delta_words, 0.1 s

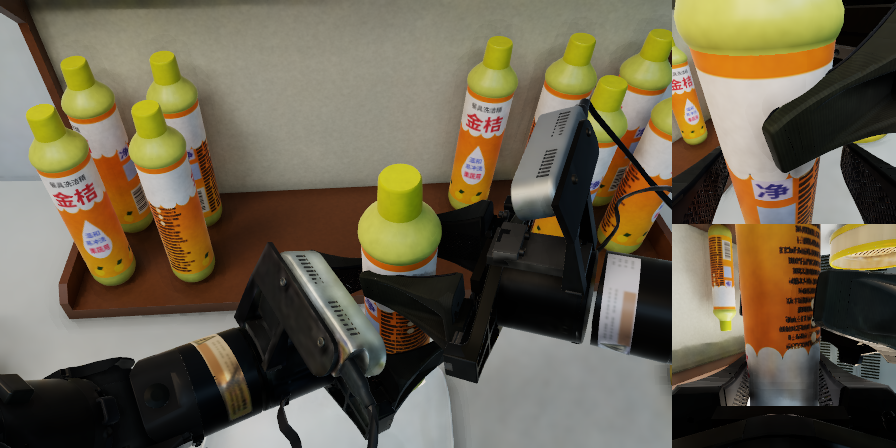R 36 301 251, -88 21 43, -44 -1 -90, 46. L 47 350 245, 86 16 49, 49 0 -87, 77. Camera 550, -1 72 69, 100 1 0

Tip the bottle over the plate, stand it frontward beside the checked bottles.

R left 2 up 10 near 4 tipaway 1 ccw 1 tipleft 2 close 45 L left 4 down 13 tipnear 1 tipleft 2 open 2
